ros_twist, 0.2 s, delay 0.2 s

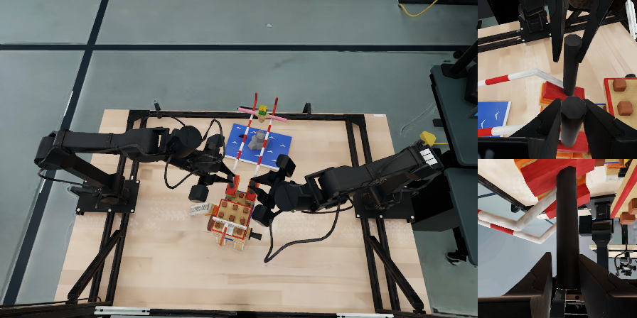R -39 -17 292, 38 73 -56, -91 41 -8, 17. L -20 49 293, -14 -81 -57, -97 23 -8, 16. Camera -307 13 1034, 42 1 -91, 2 -100 0

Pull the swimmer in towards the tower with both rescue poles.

right_twist: {linear: {x: -0.017, y: 0.004, z: 0.002}, angular: {x: -0.02, y: -0.13, z: 0.00}}
right_gripper: {position: 0.000}
left_twist: {linear: {x: -0.016, y: 0.006, z: 0.000}, angular: {x: -0.04, y: -0.16, z: -0.02}}
left_gripper: {position: 0.000}
